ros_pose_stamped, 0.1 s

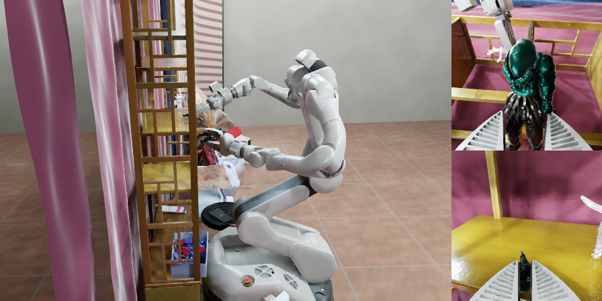R 516 -311 640, 90 27 -35, 28 -96 -2, 14. L 444 -69 588, 63 -78 5, -2 -8 -100, 52. Camera 539 1724 1172, -10 -93 -34, -99 10 0
right_pose: {position: {x: 0.5165, y: -0.3108, z: 0.6403}, orientation: {x: -0.812, y: -0.111, z: -0.565, w: 0.089}}
right_gripper: {position: 0.0140}
left_pose: {position: {x: 0.4443, y: -0.0691, z: 0.5883}, orientation: {x: -0.252, y: 0.641, z: -0.691, w: 0.219}}
left_gripper: {position: 0.0515}

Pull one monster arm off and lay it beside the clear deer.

right_pose: {position: {x: 0.5341, y: -0.3066, z: 0.6452}, orientation: {x: -0.811, y: -0.111, z: -0.569, w: 0.081}}
right_gripper: {position: 0.0000}
left_pose: {position: {x: 0.4442, y: -0.0693, z: 0.5885}, orientation: {x: -0.252, y: 0.642, z: -0.690, w: 0.218}}
left_gripper: {position: 0.0103}
